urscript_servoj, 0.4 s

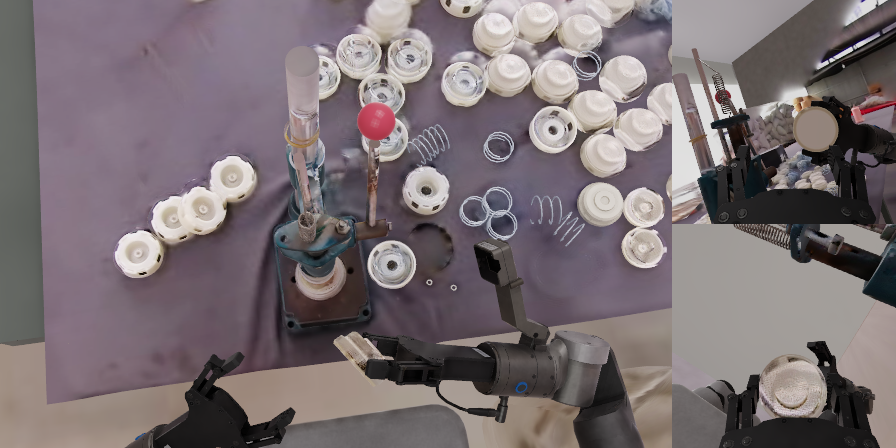R joints -17 22 -4 -112 72 55 53, 278 -36 243, 17 92 36, 46 25 -85, 63. L joints 29 17 2 -108 -36 -48 -66, 260 75 231, 31 -79 53, -77 -54 -34, 72. Camera 224 2 1011, 25 -4 -97, -15 -99 0
servoj([-0.2985, 0.3796, -0.0768, -1.9621, 1.2632, 0.9548, 0.9166]) # right
rq_move(34) # right
servoj([0.5062, 0.3015, 0.0301, -1.8825, -0.6231, -0.8377, -1.1567]) # left
rq_move(0) # left

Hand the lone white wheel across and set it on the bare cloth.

servoj([-0.3191, 0.3010, -0.1982, -1.9739, 1.4175, 0.9133, 0.8231]) # right
rq_move(80) # right
servoj([0.4494, 0.3357, 0.1455, -1.8696, -0.5965, -0.9128, -1.1165]) # left
